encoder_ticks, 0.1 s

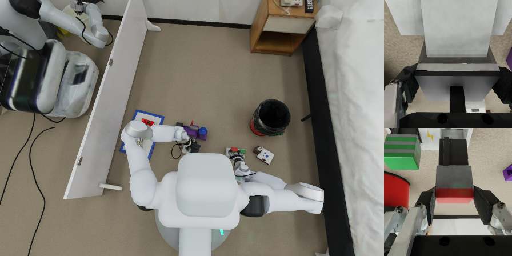R joints -54 22 -40 114 -111 -11 -45, 326 -283 150, 68 0 -73, 2 100 1, 46. L joints -10 -66 97 -76 147 -6 -27, 342 19 58, -15 -40 -91, 94 -35 0, 76. Camera 29 30 1491, 32 1 -95, 5 -100 0
1433,2301,1588,3340,787,1927,1533,46,1938,1302,3149,1180,3717,1974,1735,76

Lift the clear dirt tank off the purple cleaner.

1432,2313,1586,3319,787,1918,1549,1,1938,1302,3149,1180,3717,1975,1735,35
